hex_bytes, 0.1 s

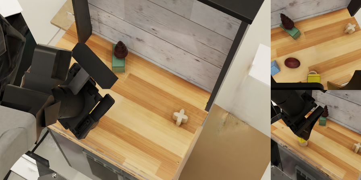R -104 775 295, 43 82 38, 66 0 -75, 56. Camera 841, 0 91 41, 100 0 0

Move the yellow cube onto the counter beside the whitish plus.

7E68038288008008003BC
